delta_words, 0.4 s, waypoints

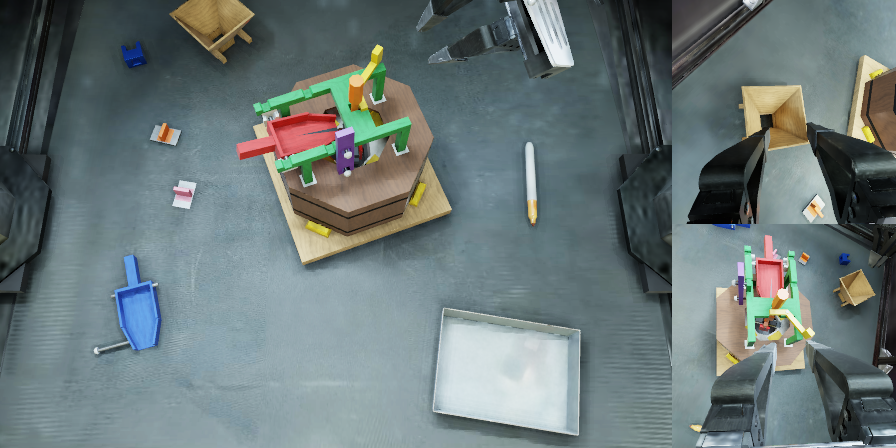R 89 458 341, -70 71 -4, -30 -25 92, 26. L -202 592 526, 65 74 20, 61 -34 -72, 33. Camera 722, 0 94 33, 100 0 0

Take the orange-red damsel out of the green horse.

R left 26 down 25 away 38 tipnear 10 ccw 18 tipright 5 close 1 L right 52 up 85 near 61 tipaway 21 cw 3 tipright 9 open 1
